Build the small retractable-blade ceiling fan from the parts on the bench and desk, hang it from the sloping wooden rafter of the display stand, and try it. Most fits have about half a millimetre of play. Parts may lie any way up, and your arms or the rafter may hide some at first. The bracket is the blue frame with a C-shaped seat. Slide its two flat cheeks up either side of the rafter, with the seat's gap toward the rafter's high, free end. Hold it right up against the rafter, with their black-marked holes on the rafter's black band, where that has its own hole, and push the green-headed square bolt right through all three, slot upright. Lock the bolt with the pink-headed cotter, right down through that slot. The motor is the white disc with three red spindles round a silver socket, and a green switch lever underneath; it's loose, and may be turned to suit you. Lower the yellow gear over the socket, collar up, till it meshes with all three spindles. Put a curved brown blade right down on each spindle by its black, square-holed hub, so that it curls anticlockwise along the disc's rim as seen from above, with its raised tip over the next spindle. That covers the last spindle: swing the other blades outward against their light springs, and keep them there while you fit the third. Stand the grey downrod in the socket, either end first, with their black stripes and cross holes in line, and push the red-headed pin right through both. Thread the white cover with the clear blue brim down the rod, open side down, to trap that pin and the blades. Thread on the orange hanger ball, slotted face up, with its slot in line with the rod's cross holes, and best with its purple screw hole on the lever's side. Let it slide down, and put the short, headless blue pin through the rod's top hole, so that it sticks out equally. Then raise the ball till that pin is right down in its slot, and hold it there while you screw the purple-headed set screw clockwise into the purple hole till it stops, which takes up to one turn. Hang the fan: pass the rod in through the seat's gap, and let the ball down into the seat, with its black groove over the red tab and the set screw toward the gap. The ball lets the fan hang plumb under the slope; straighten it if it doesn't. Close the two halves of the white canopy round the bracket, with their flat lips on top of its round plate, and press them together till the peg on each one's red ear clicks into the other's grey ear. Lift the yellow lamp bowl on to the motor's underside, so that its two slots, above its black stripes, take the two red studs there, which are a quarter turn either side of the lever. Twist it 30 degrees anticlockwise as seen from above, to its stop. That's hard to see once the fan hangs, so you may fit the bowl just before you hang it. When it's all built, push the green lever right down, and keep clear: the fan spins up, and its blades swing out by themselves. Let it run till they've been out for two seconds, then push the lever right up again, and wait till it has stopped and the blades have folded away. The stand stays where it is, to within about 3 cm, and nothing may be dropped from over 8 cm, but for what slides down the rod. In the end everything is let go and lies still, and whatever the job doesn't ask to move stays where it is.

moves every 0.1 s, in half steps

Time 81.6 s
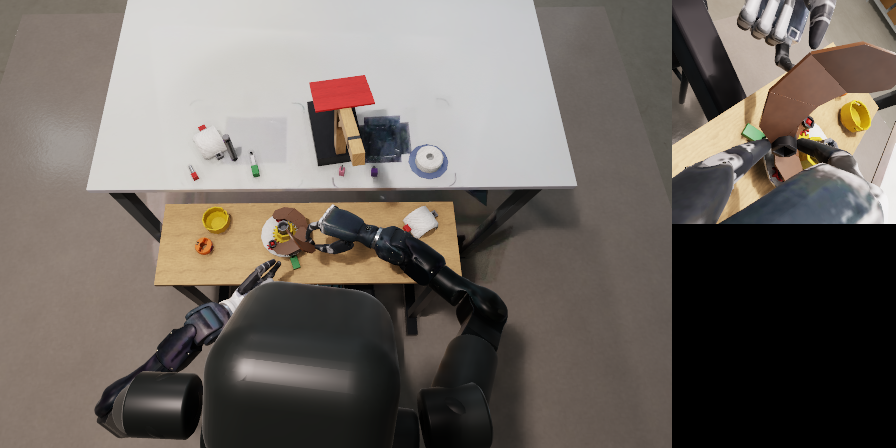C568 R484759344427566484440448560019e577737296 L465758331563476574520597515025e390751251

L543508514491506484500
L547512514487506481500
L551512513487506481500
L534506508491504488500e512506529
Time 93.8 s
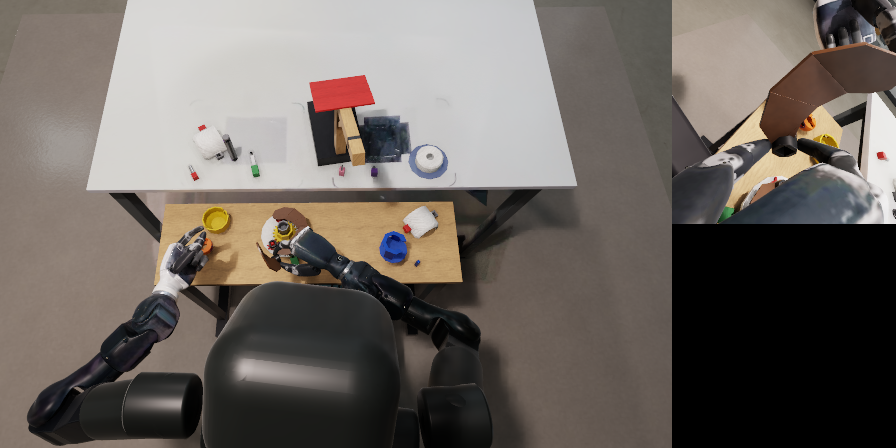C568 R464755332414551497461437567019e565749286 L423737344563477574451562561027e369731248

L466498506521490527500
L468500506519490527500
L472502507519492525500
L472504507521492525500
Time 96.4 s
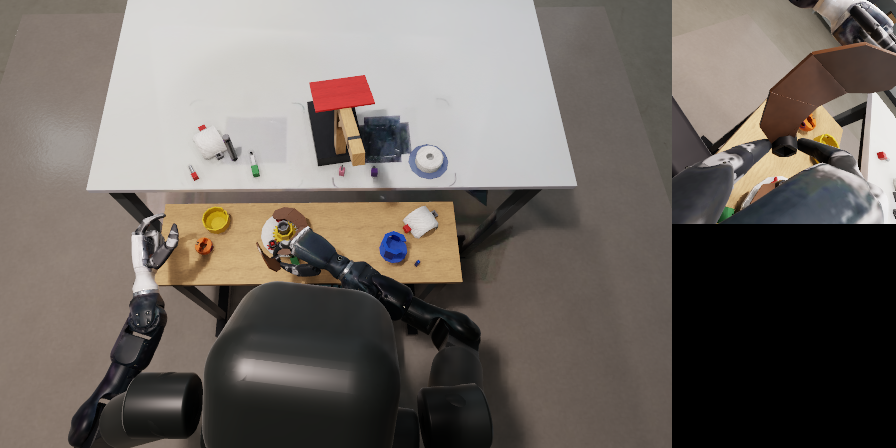C568 R464755332414551497461438567019e565749286 L405735348562479576422494562027e382744240

L537506472483506485500e510502471
L538506470477506479500e508500472
L546500464475508475500
L544502466473508475500
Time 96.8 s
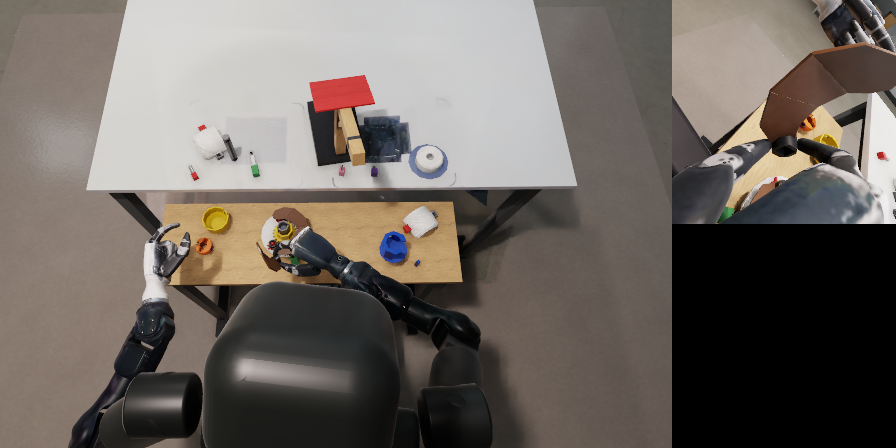C568 R464755332414551497461438567019e565749286 L413737343562481576425516565027e383743236

L542502468473510475500
L540500468475510475500
L536502468475510477500e464468504
L536504470475510477500e456462510
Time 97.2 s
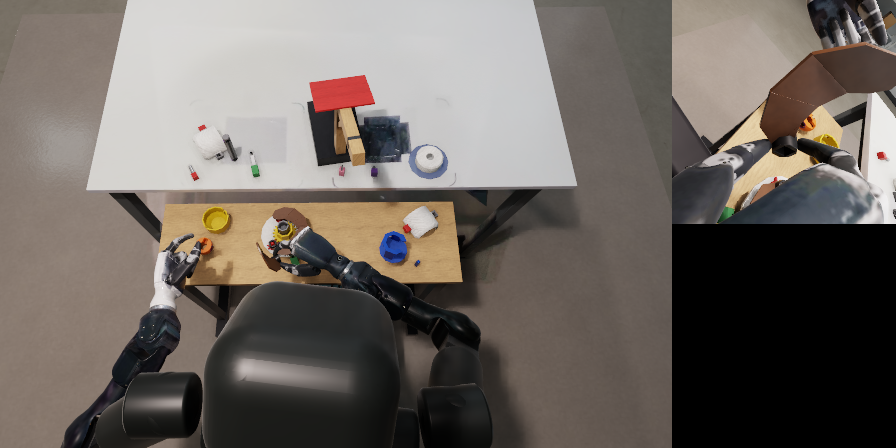C568 R464755332414551497461438567019e565749286 L421738338563484576435542563027e380741235

L537506472475512479500
L535504474475510479500
L535508474473510479500e467470522
L537508476475510477500e463464528
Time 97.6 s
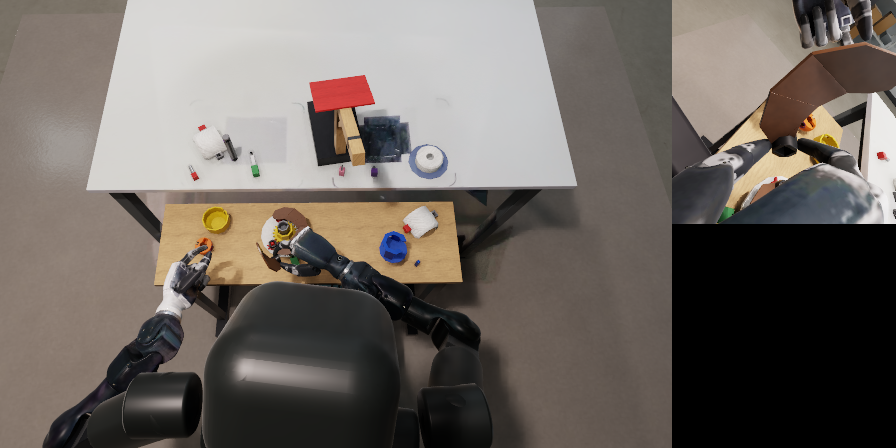C568 R464755332414551497461438567019e565749286 L428741332565487575448564557027e375736237

L533508480477512479500
L531508480477512479500
L531510480475510477500
L533512482475510477500
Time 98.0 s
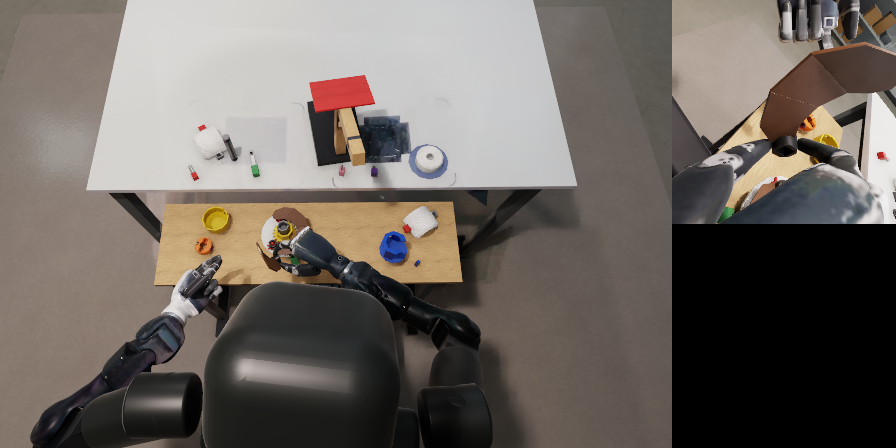C568 R464755332414551497461438567019e565749286 L434743328569489572465581546027e371732240

L531514484477508477500e481482527
L529516484477508477500e481480527
L531520484475512479500
L531520488475510477500
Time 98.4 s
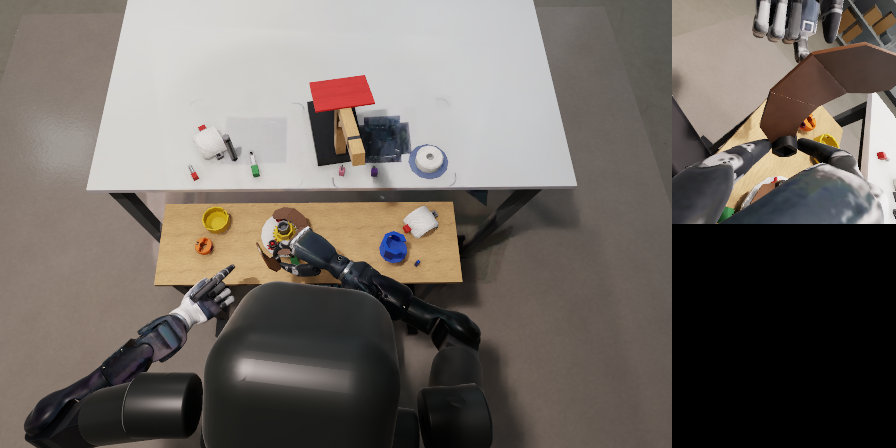C568 R464755332414551497461438567019e565749286 L441747324571489570482593532027e369730244

L532522490475510477500
L536522492477510475500
L536524496477510475500
L538526498475510475500e502504532
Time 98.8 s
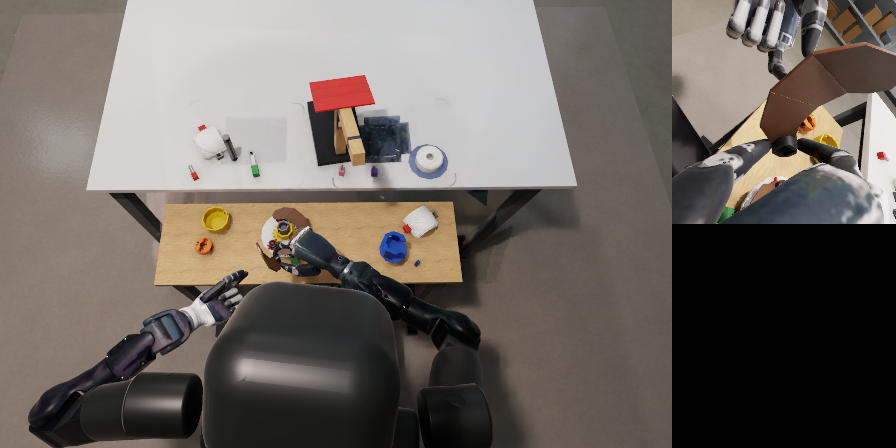C568 R464755332414551497461438567019e565749286 L448752322573489567501599515027e370731248

L540524504475510477500e502506542
L537520510479510479500
L525510513487506487500
L523504513494504492500
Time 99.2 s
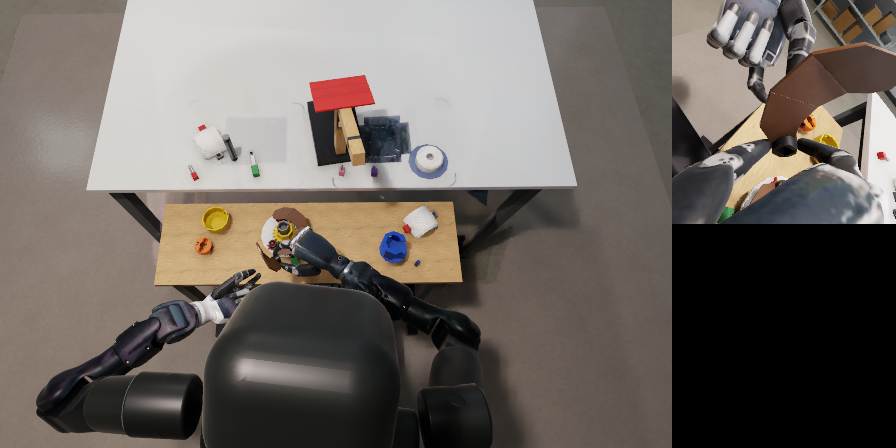C568 R464755332414551497461438567019e565749286 L453755323575489565514599502027e371733254

L523500513496504496500
L521500513e504502532
L519498511498502498500e502498530
L515498511
